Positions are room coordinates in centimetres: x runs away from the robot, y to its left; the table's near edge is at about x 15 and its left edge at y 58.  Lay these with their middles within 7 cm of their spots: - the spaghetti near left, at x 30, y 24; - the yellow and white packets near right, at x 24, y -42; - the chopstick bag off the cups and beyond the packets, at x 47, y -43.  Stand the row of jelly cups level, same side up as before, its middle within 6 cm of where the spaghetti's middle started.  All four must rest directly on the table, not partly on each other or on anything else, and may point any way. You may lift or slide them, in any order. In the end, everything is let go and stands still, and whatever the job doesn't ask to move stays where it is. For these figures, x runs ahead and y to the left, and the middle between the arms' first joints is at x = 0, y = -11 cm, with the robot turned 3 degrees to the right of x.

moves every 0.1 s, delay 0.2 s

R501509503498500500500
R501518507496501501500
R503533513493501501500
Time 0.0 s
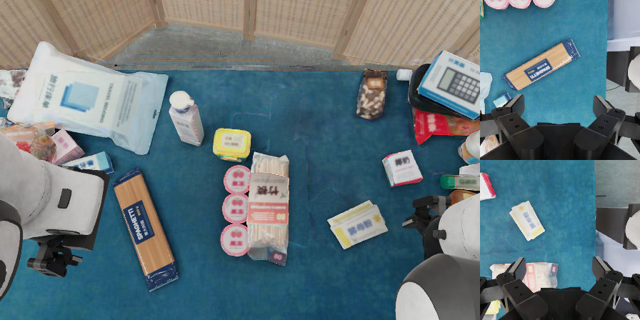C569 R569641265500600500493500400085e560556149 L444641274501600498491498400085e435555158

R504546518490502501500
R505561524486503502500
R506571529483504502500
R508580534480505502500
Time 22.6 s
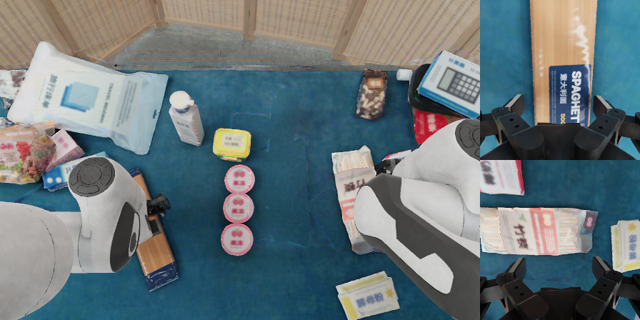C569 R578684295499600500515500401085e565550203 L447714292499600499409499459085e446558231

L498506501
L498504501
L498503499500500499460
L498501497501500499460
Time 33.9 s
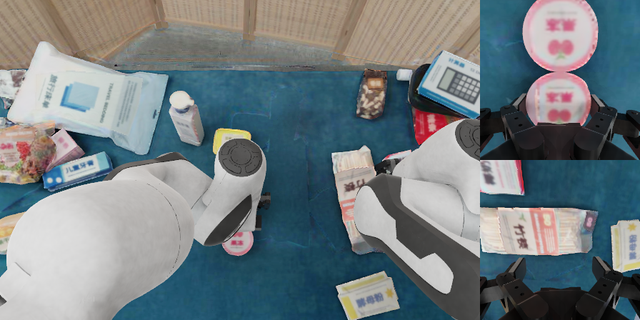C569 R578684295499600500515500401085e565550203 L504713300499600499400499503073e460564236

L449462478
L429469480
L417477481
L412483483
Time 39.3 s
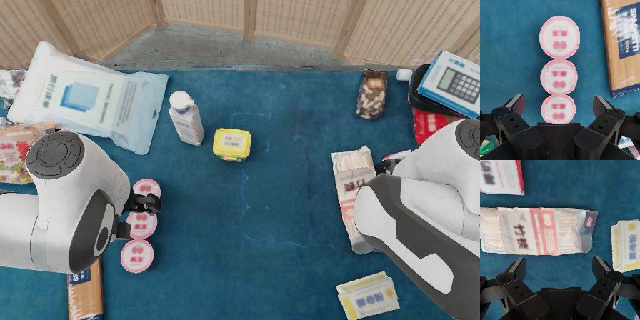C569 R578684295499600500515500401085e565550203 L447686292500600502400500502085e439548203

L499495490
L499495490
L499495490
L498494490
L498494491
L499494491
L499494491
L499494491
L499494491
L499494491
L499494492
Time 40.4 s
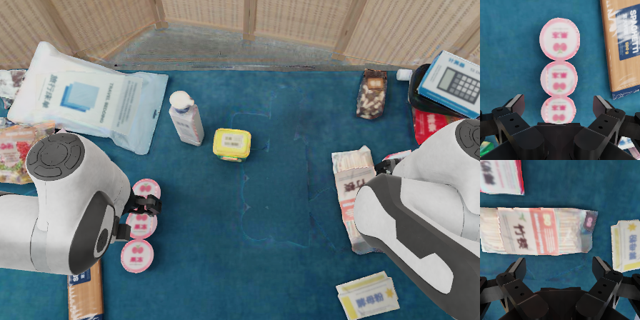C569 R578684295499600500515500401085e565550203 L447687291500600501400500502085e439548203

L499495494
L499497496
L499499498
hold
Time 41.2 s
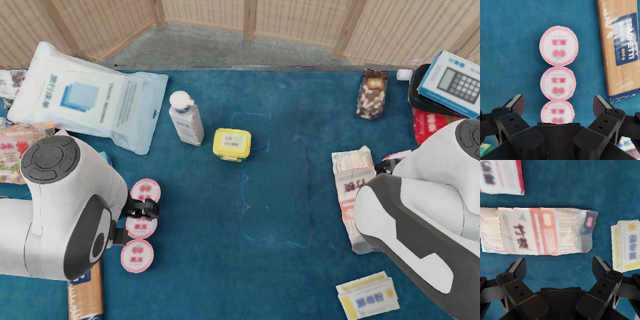C569 R578684295499600500515500401085e565550203 L447685289500600500400500502085e439548200

hold
hold
hold
hold
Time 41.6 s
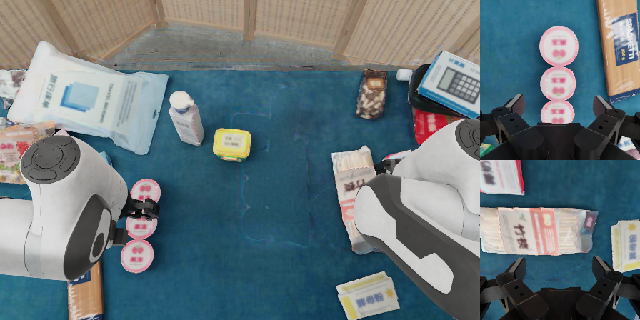C569 R578684295499600500515500401085e565550203 L447685289500600500400500502085e439548200

hold
hold
hold
hold
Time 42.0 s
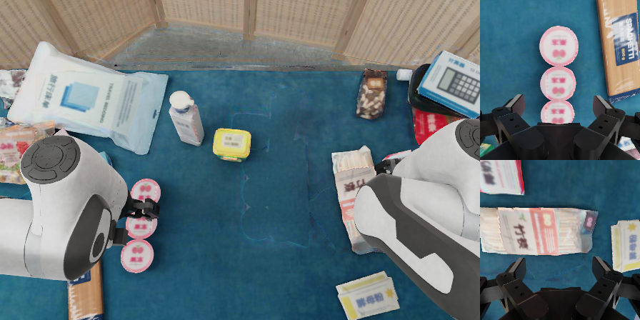C569 R578684295499600500515500401085e565550203 L447685289500600500400500502085e439548200

hold
hold
hold
hold
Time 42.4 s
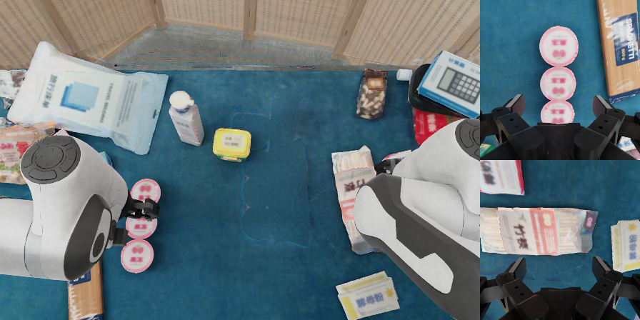C569 R578684295499600500515500401085e565550203 L447685289500600500400500502085e439548200

done
